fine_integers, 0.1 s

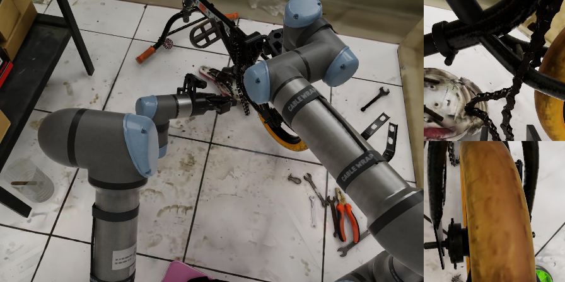R 553 -269 259, 4 -18 -98, 51 -84 18, 45. L 639 -108 92, 35 -86 -38, -73 -50 46, 35. Camera -20 0 1056, 47 -4 -88, -2 -100 3
55332,-26851,25903,28455,7956,-110,4506,63949,-10814,9187,19688,-6757,9227,3538

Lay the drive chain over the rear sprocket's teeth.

55350,-26834,25920,28458,7960,-96,515,64409,-12085,8680,19673,-6772,9251,3475
